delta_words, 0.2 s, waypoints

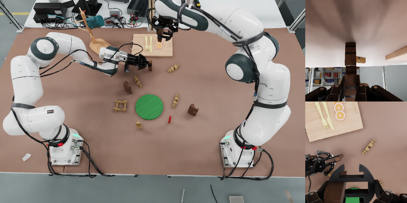R 62 757 810, 0 100 0, 97 0 -25, 83. L -33 1048 828, 94 34 -1, 1 0 100, 21. Camera 1123, -1 90 44, 100 1 0

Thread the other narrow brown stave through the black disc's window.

R right 0 tipaway 0 close 40 L left 1 up 13 tipaway 0 close 21
